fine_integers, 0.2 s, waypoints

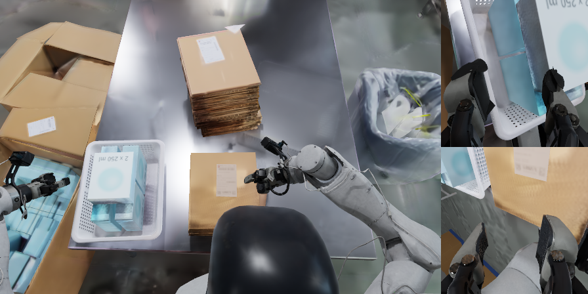R 425 -57 277, 5 66 -75, -2 -75 -66, 54. L 408 568 277, 61 -42 -67, -15 -89 43, 54. Camera 56 55 1225, 47 0 -89, 3 -100 2
42497,-5737,27708,-24214,486,-471,5363,40802,56819,27700,25100,88,9182,5364

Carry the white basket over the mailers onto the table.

41764,-2476,27573,-24094,436,-799,5246,40353,57932,26635,25380,411,8103,5258
